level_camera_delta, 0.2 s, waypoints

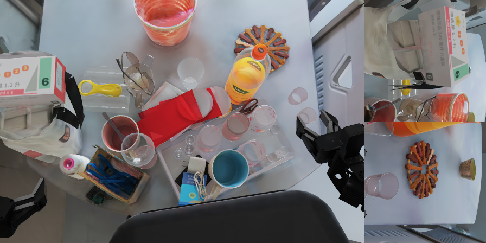R 343 820 204, -22 47 86, 97 0 24, 61. L -326 641 46, 9 60 80, 99 0 -11, 107. Camera 898, 0 97 23, 100 0 0

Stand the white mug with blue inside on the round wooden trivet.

R497487498495498499501
